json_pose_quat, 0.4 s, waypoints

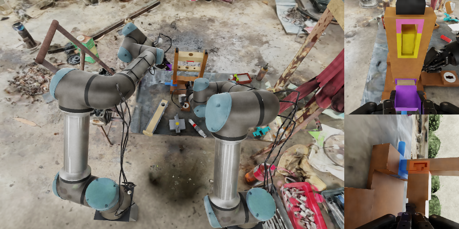R 706 -23 66, 90 23 -38, 37 7 93, 0. L 745 104 185, 1 -64 -76, -100 0 -1, 36. Camera -135 47 1015, 54 1 -84, 6 -100 2
{"right": {"position": [0.706, -0.023, 0.066], "rotation": [0.337, 0.518, 0.649, 0.445], "gripper": 0.000}, "left": {"position": [0.745, 0.104, 0.185], "rotation": [0.239, 0.664, -0.665, 0.246], "gripper": 0.036}}

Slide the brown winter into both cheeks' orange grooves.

{"right": {"rotation": [0.343, 0.517, 0.646, 0.444]}, "left": {"position": [0.746, 0.101, 0.184], "rotation": [0.238, 0.662, -0.666, 0.247], "gripper": 0.001}}
